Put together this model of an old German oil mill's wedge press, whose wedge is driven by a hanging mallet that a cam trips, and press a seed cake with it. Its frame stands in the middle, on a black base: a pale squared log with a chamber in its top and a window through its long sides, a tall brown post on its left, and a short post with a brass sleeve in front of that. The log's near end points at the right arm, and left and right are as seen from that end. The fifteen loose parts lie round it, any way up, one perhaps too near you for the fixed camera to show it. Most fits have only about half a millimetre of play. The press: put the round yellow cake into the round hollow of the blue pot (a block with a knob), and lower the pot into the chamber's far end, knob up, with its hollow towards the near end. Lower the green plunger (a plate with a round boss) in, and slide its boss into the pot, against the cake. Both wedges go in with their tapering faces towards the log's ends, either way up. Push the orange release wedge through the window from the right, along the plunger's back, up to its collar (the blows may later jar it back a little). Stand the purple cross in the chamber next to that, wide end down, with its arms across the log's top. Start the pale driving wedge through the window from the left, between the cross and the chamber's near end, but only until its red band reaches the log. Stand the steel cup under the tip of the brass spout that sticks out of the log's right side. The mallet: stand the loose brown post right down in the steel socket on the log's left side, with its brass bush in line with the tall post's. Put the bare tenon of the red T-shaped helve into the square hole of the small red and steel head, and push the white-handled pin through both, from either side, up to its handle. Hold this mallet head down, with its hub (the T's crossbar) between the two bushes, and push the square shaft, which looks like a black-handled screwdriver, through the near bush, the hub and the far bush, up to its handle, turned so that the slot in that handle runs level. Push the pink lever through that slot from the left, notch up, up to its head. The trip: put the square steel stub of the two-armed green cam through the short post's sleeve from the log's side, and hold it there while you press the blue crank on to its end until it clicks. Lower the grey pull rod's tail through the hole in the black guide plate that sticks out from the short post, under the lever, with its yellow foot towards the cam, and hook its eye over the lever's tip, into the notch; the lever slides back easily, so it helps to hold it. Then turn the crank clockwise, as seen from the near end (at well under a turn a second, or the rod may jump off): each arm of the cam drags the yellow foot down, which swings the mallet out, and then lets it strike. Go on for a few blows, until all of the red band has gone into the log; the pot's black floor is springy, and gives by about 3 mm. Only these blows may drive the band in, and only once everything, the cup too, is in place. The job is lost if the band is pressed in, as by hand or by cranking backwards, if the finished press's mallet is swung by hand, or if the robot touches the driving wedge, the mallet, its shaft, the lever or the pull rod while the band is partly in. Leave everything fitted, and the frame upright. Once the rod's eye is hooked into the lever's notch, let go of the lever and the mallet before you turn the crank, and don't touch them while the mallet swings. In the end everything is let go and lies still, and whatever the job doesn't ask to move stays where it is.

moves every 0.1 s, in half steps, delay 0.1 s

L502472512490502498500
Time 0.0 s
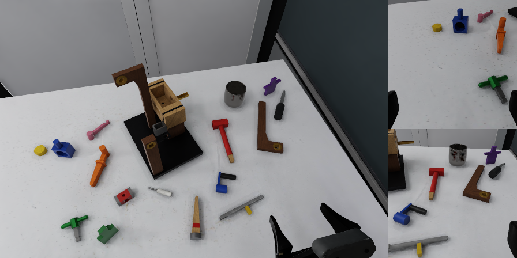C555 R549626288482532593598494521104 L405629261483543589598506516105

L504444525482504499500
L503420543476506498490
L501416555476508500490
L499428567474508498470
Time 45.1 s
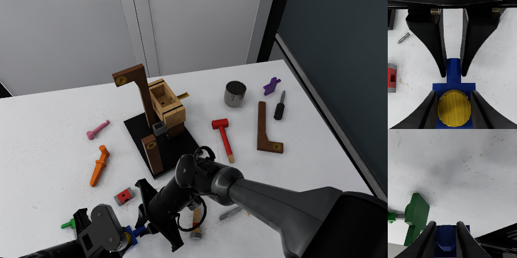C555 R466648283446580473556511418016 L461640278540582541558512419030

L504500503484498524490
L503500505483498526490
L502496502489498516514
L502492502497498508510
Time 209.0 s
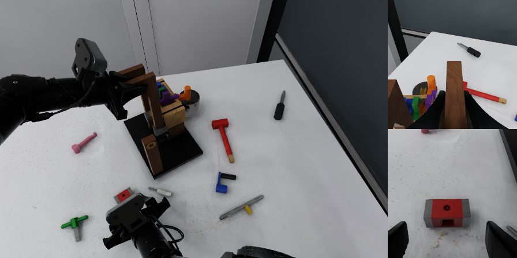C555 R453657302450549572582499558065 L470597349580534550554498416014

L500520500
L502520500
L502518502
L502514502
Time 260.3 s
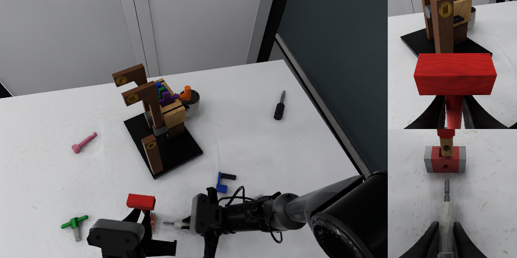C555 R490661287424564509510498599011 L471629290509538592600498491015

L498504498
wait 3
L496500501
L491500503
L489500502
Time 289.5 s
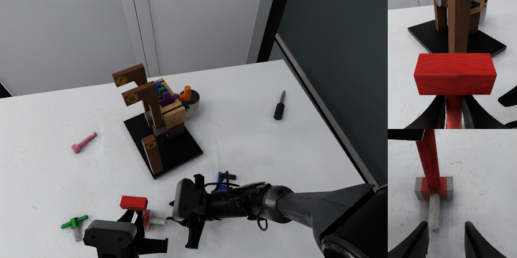C555 R482653294423563512514497599033 L466636292507539592600498493015

R535490555504524501500 L498422514
R539492559504526499506 L496430526500506498490
R543492568504528499506 L494438537498512498490
R547492579506532499500 L495436544497516495490
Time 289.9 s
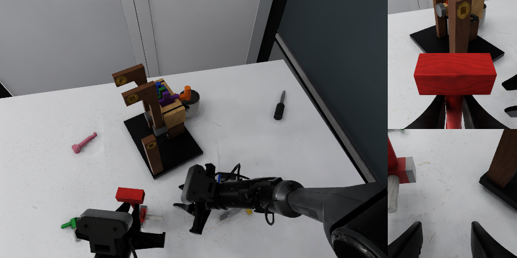C555 R487651303424561523527496596041 L465628293508542590600499492015

R550492586506534499500 L495432544500522498490
R552492586506536499500 L493430541502524500490
R555496582506536499500 L491432539504526503490
R559498581504536499500 L489434539506526503490
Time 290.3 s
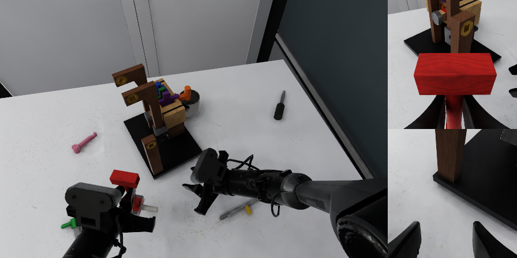C555 R494649316429559538543493590043 L462622300516547587598498483015

R563500582504536499500 L488436536505528505490
R564500578504534499500 L488438534507528505490
R567500574504534499500 L490442537505528507490
R571500573502536498500 L490448537505526507490
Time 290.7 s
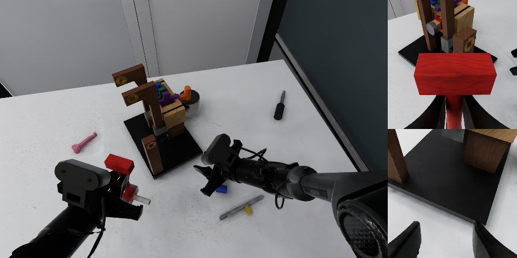C555 R502649328437557552559491580043 L460617305526550583595500470015

R571502571502536498500 L490450537505526507490
R576504568502536498500 L491456539503526507490
R578504564502536498500 L495464542501528506490
R579504560500534498500 L497470542501528506490
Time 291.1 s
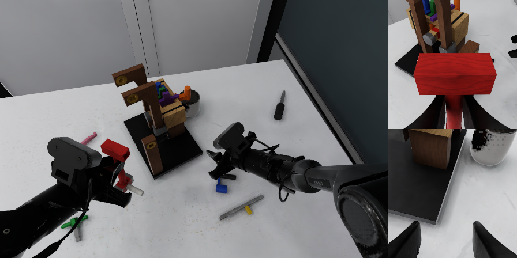C555 R512649340447556564573490568043 L457613311535552578590502457015

R581504558500534500500 L497472542502526502490
R584504557500536500500 L497472544502524498490
R582504552500534500500 L496472546501522496490
R585504551500536500500 L496472548503524494490
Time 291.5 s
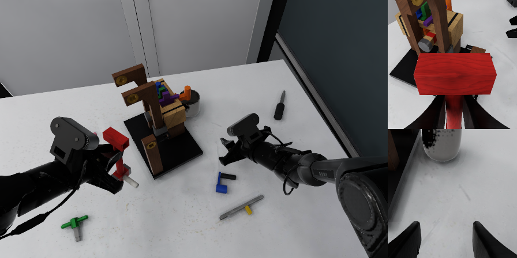C555 R524649349460555573584490554043 L456613318544556570584503445015

R587504547500536500500 L496472550503524492490
R582504542500534500500 L494474546505524495490
R586506541500536502500 L492472545506524491490
R588506541500536502500 L490472547506524489490
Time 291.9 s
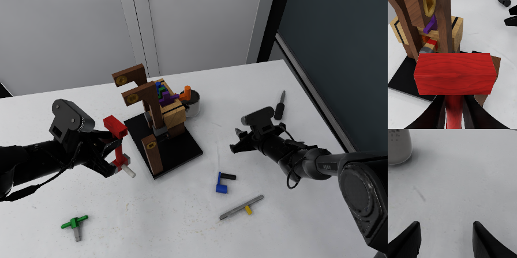C555 R537649357473554580592491537043 L454613325553556564577500436015

R581506536500534502500 L488472545508522489490
R583506534500536502500 L484470546510524488490
R587506535501538504500 L480468547513526484490
R574506529501532504500 L481466539513522486490
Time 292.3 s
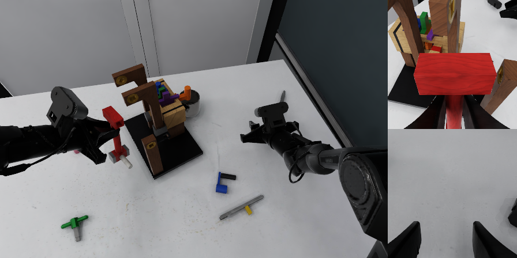C555 R549650363488552584598492519043 L451614333562554557569497427015

R576504529503536505500 L475464542517524485490
R580504532505540505500 L470462546519526481490
R573500537509544506500 L495462554521524481490
R559498536511542506500 L519464554519518485490
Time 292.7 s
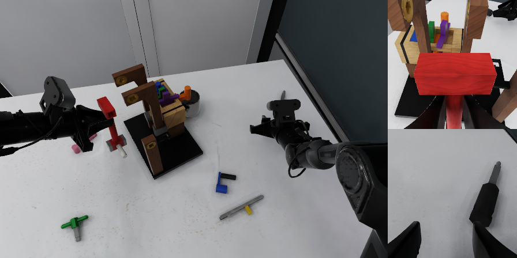C555 R561652369504551586600494499043 L447615341572547551560496420015

R538494529511534506500 L533462544514514488490
R522498526511534504500 L531462523512510490490
R516502527514538502500 L521460506510508491490
R512510524510532502500 L512462498508504491490
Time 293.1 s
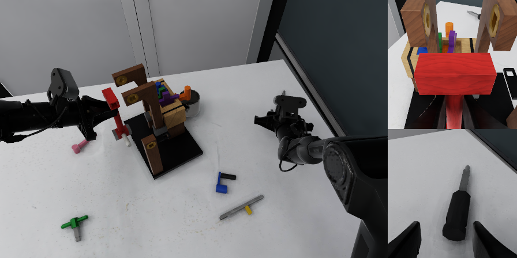C555 R567652374521546586597497477043 L449615348576542549555497417015

R513514518506522501500 L511460498507504493490
R512514514504512501500 L510462500507504493490
R508512512504508499500 L510462500507504493490
R506510511504506499500 L508466499507504495490
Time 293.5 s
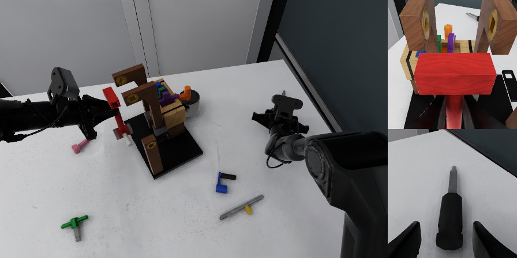C555 R570655377532544584594499465043 L449614348577541549555497416015

R504508513502506500500 L504476499505502497490
R504508513502506500500 L502484498
R502508511 L500490498
R501504506 L500492498
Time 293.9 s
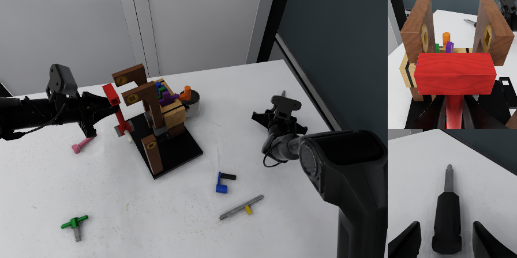C555 R571658378536543583592499461043 L450612348578539548554497416015

R499500506 L500494498
R499496506
R499494504
R497494504
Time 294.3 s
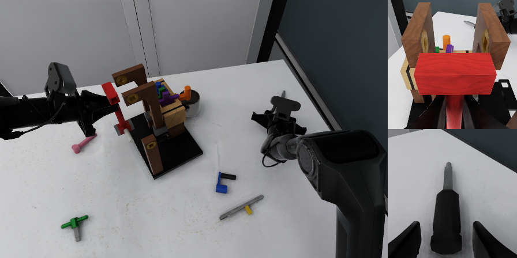C555 R571659379536543583592499461043 L450610348578538549554498416015

R497494504
R497494504
R500496502
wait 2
R506504513
R510510524
R511510520
R513516518
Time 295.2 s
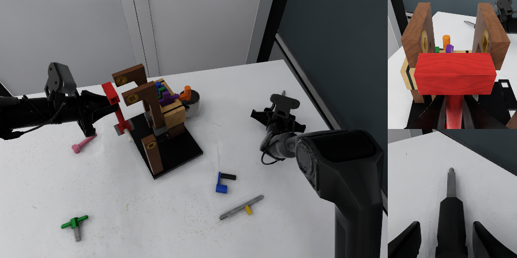C555 R571658381536541584592499461043 L450610348578538549554498416015

R513520516
R513522518
R510520512
R509518510
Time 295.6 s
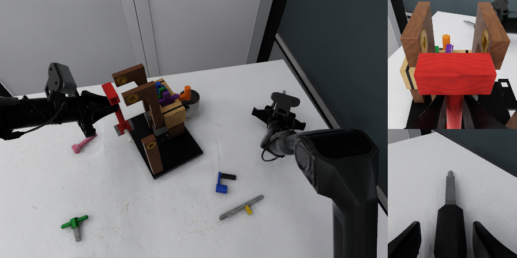C555 R573659385537541584592500460043 L450611347578538549554498416015

R509516510
R509514508
R509514510
R510516510
